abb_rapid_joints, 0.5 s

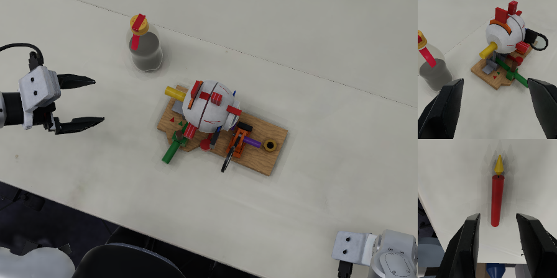R joints -97 -94 128 -17 9 25 48, 199 -337 45, 0 -27 -96, 100 4 -1, 31. L joints -69 110 -85 -6 -82 -9 -50, 277 199 178, 50 -75 -43, -83 -56 2, 58. Camera 84 -55 941, 24 8 -97, 31 -95 0
T_ROB_R: MoveAbsJ [-97.5,-94.3,128.4,-17.1,9.4,25.0,47.9], vmax, fine, tool0;
T_ROB_R: g_MoveTo 31.2;
T_ROB_L: MoveAbsJ [-69.0,109.5,-84.8,-6.5,-82.5,-8.9,-49.6], vmax, fine, tool0;
T_ROB_L: g_MoveTo 58.5;

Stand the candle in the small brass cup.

T_ROB_R: MoveAbsJ [-91.4,-89.4,128.9,-12.2,13.1,24.3,40.6], vmax, fine, tool0;
T_ROB_R: g_MoveTo 31.6;
T_ROB_L: g_MoveTo 58.0;
